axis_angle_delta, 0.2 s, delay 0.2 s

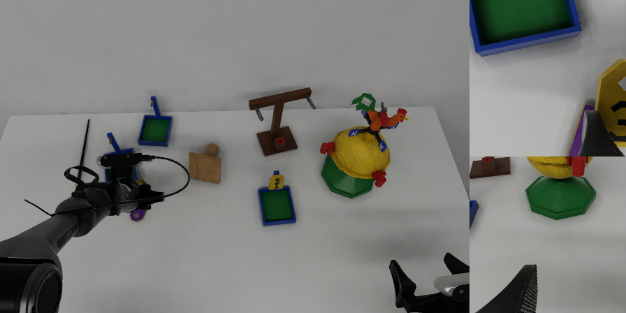R 167 -281 132, 90 10 -43, 9 -100 -4, 100. L 365 270 44, 43 -5 -90, -3 -100 4, 32. Camera 18 67 782, 52 -2 -86, -4 -100 0

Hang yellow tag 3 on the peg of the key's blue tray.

right position: 0.0 0.0 0.0
left position: 5.6 3.5 2.6; rotation: 0.05 -0.95 0.32 33.0; gripper: 2.8
